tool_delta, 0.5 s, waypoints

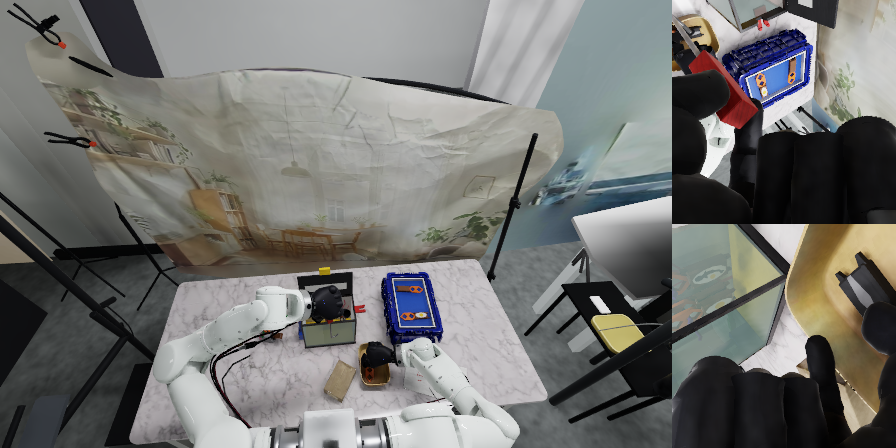R 121 1279 496, -16 95 26, 97 19 -13, 31, tips -18 -136 198, -6 -170 192, -30 -137 94, -13 -136 82, 2 -128 80. L -35 859 466, -7 99 14, 86 -1 51, 15, tips -27 154 183, -18 166 177, -29 139 86, -18 136 76, 1 131 70. Camera 1337, -1 71 70, 100 2 0

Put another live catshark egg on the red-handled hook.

R577503406500493529504t501500500i500501499l500500500 L500500500500500500485t499500500i500500500l500500500
